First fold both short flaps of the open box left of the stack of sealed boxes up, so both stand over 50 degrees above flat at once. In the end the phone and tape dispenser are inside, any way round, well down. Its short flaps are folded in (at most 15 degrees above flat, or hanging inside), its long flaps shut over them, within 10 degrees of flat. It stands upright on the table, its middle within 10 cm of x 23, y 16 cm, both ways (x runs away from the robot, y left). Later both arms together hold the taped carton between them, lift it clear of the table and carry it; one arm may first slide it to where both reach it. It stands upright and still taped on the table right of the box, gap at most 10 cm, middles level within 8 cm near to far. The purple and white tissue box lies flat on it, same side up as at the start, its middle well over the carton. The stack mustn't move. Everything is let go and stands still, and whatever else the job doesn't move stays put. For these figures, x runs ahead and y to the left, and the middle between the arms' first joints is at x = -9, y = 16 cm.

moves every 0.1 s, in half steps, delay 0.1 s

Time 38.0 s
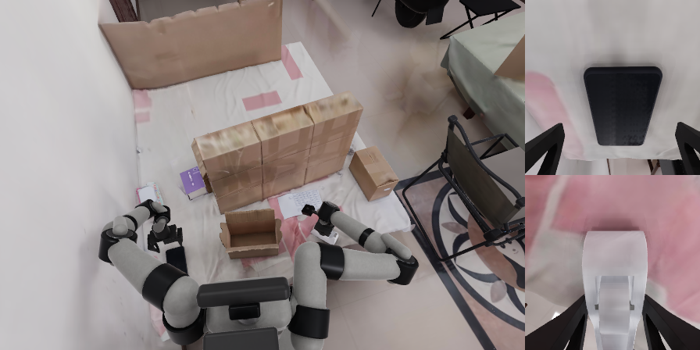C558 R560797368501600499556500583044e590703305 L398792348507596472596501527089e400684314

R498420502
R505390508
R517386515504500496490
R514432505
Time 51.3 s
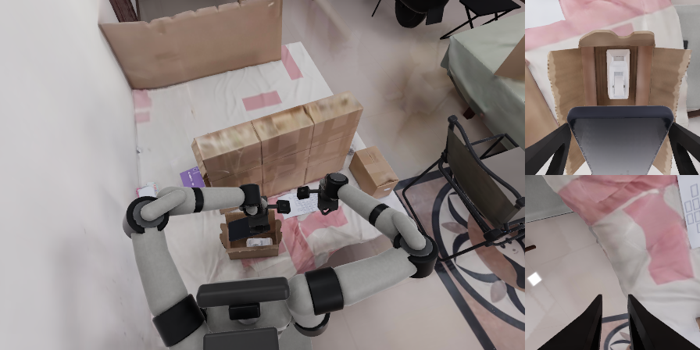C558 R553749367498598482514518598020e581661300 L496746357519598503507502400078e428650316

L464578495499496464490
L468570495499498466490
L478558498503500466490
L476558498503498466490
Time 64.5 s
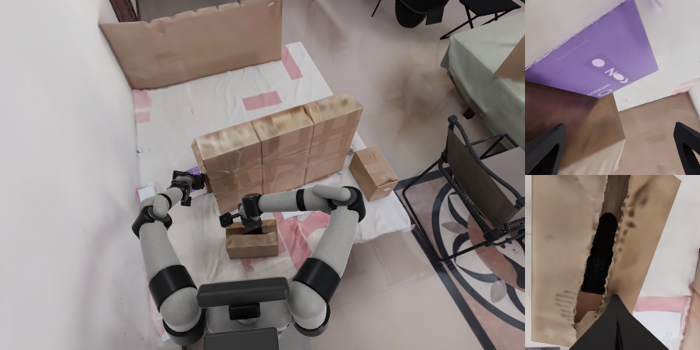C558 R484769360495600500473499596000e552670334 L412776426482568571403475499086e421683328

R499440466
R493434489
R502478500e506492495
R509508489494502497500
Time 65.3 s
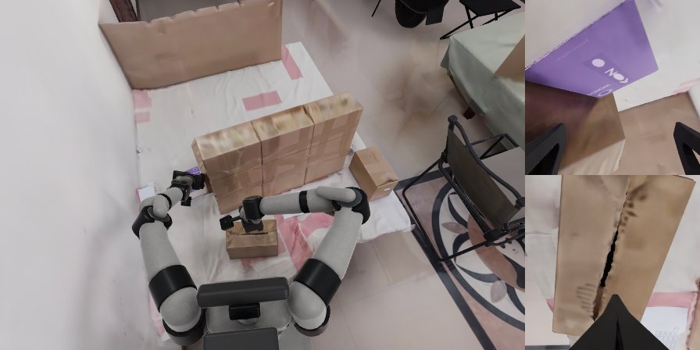C558 R483761357495600499473500596000e554669333 L412776426482568571403475499086e421683328

R499502494
hold
hold
hold
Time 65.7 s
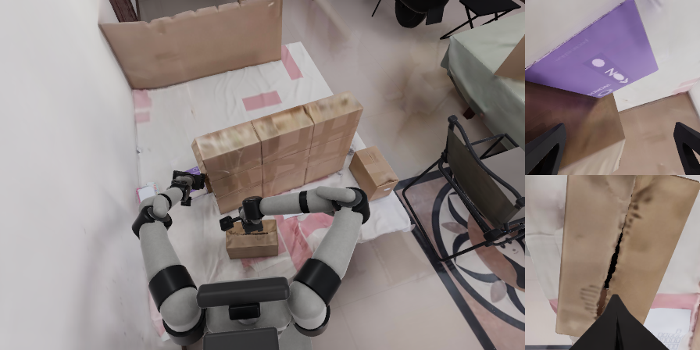C558 R483762356495600498473501596000e554670333 L412776426482568571403475499086e420683328

hold
Le471506489
Le446518479
L491506493e436528474
L479518484e442532475
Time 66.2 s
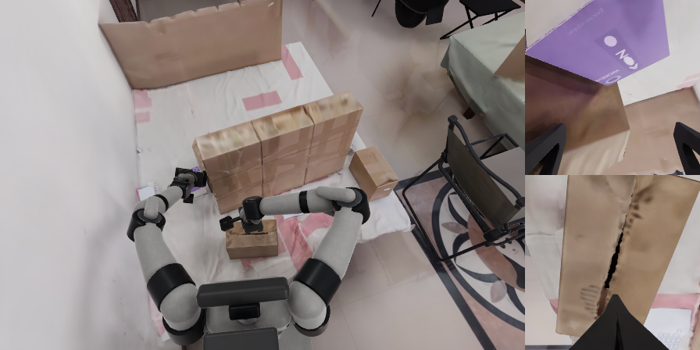C558 R483762356495600498473501596000e554670333 L414774429484567573403477500086e415684327

L481514484
L483506489
L486498497
L488494499
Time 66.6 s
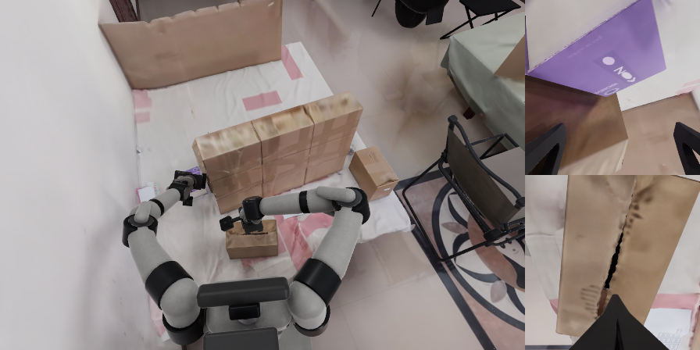C558 R483762356495600498473501596000e554670333 L413776427483568571403476500086e411687325

L492494501
L498494504
L500496504
hold
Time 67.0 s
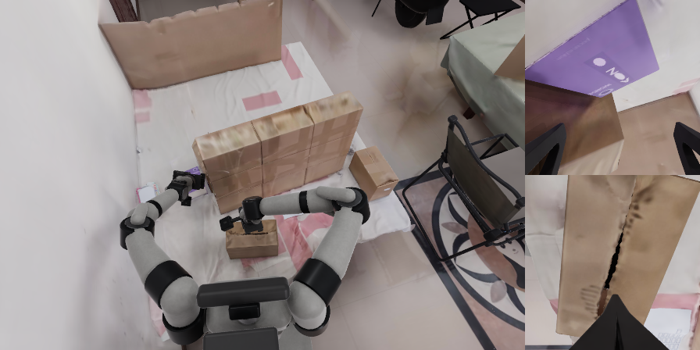C558 R483762356495600498473501596000e554670333 L412776427482568572403475499086e409688324

hold
hold
hold
hold
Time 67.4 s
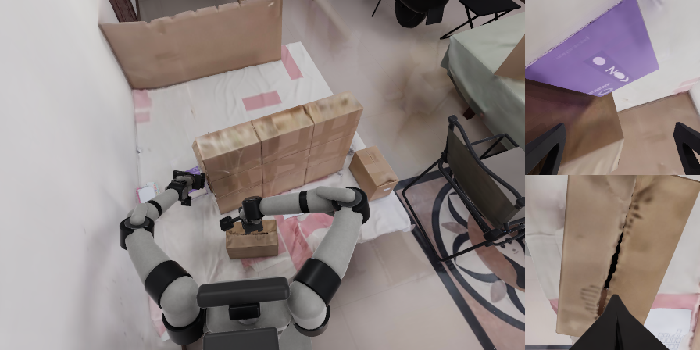C558 R483762356495600498473501596000e554670333 L412776427482568572403475499086e409688324

hold
Le477518488
Le458538478
L495508494e454550472
L487518487e456560470
L489514487e459568466
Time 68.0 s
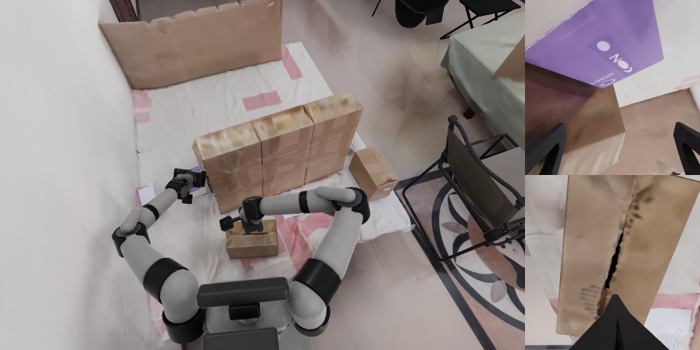C558 R483762356495600498473501596000e554670333 L413775428484567572403478499086e403695321

L491510487e468560471
L481508488499500506500
L474500494499498506500
L481482506504498504500
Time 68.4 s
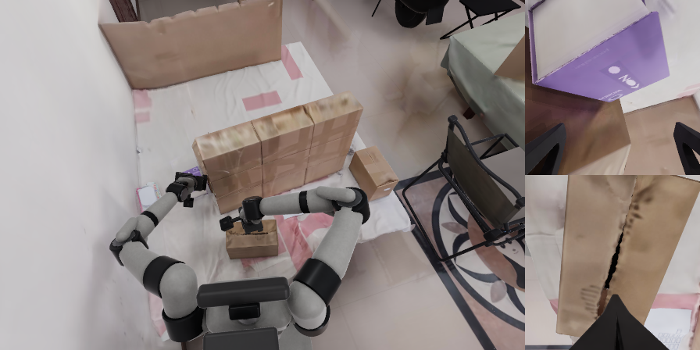C558 R483762356495600498473501596000e554670333 L413779425483569570403477500086e400701318

L493482509
L496490506
L492496501
L494494503
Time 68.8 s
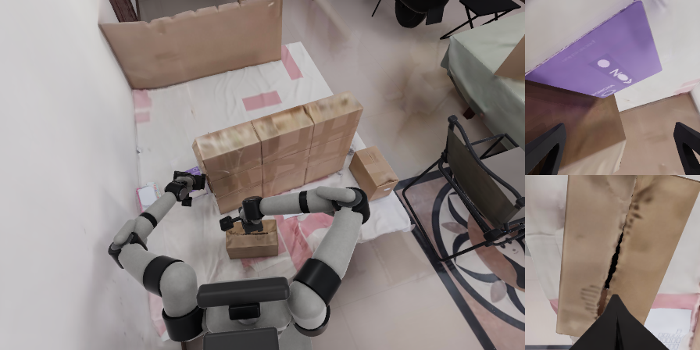C558 R483762356495600498473501596000e554670333 L412777426483568571403476499086e399703317

L498492504
L502494502
hold
hold
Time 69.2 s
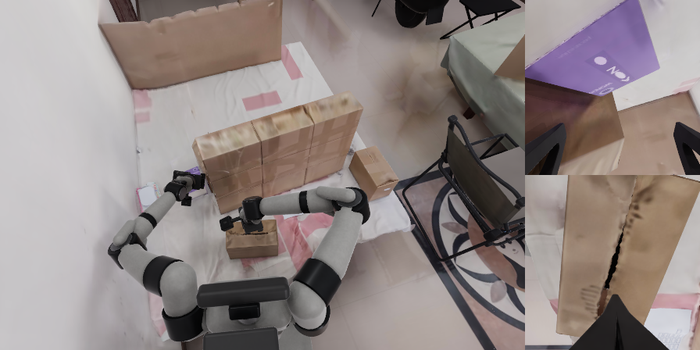C558 R483762356495600498473501596000e554670333 L412776427483567572403476499086e398703317

hold
L490502505499480486500
L481504508499460470500
L479508510497452464500
L485514507497452462500
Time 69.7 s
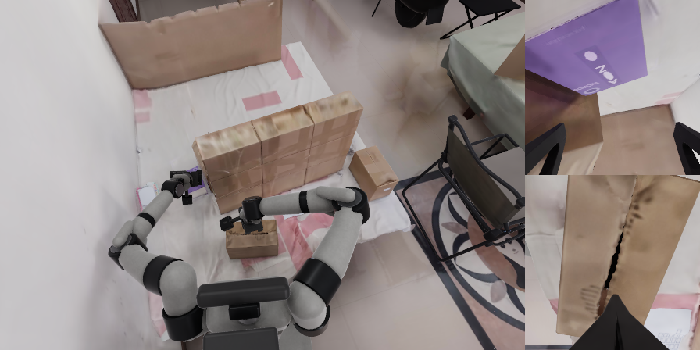C558 R483762356495600498473501596000e554670333 L407776428477572566403491476086e399705317

L487512509497452462500
L483512509497452462500
L483510509499452462500
L485512509497452462500
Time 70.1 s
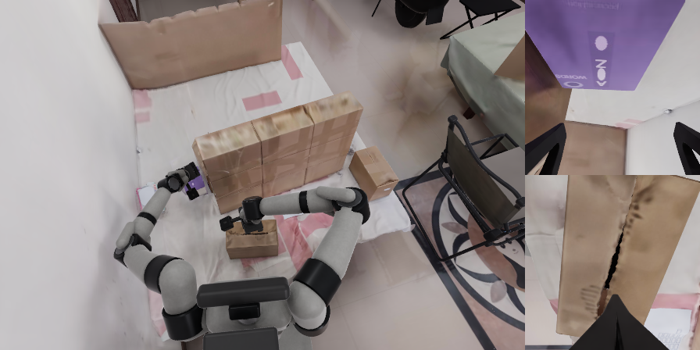C558 R483762356495600498473501596000e554670333 L404776429476578559415513448086e400709318

L485514507497452462500
L487510509497452462500
L487512509497452462500
L487512509497452462500
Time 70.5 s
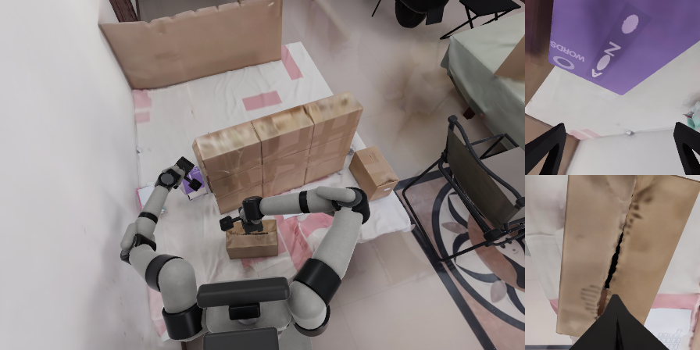C558 R483762356495600498473501596000e554670333 L399778432480585549449534421086e403713320

L489512509497454462500
L489512509497452462500
L497524506498472478500
L508538501499494494500
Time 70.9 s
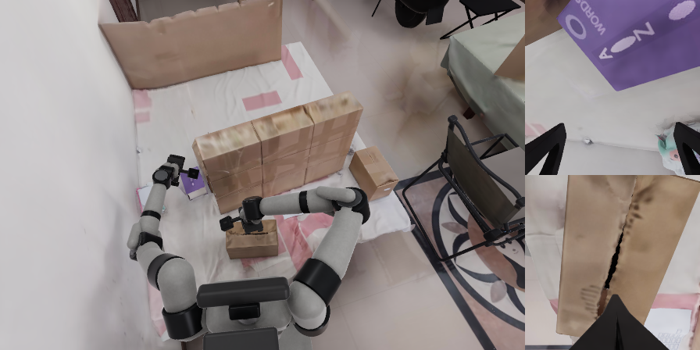C558 R483762356495600498473501596000e554670333 L394779433486589543484541410086e407716323

L510546501
L508544503
L506540503
L510538505
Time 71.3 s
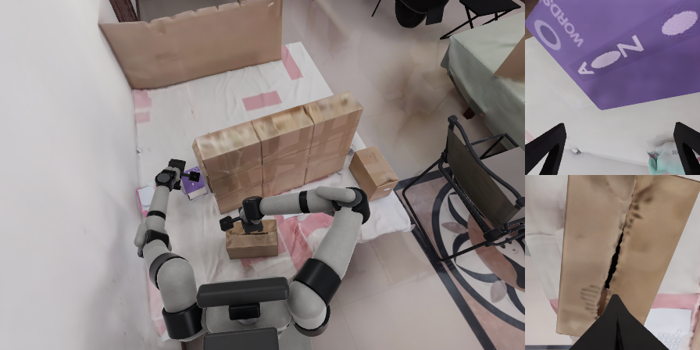C558 R483762356495600498473501596000e554670333 L394787433486590542484540410086e411717326

L512532505
L512522505
L511512509
L507512507
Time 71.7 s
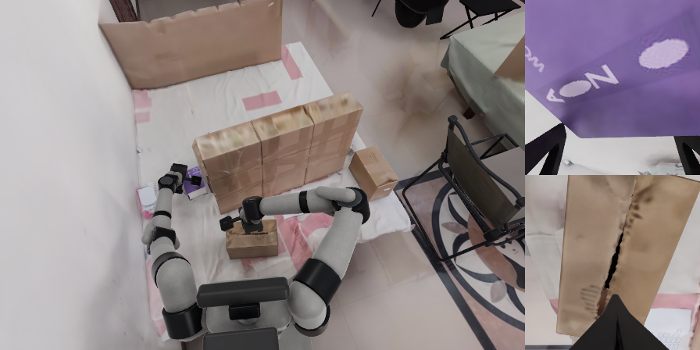C558 R483762356495600498473501596000e554670333 L395795432486590541484539409086e416718328

L512514499
L515516493498500498500
L515512487498502498500
L520512482496504498500
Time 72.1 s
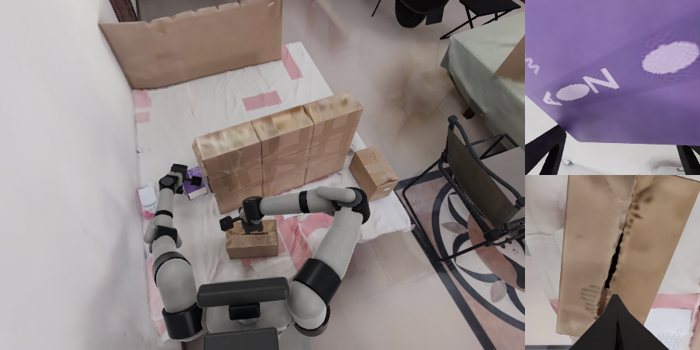C558 R483762356495600498473501596000e554670333 L395796432486589543484541410086e416718328

L518514477496506500500
L510516475
L517516469496504500500
L521518464494508501500
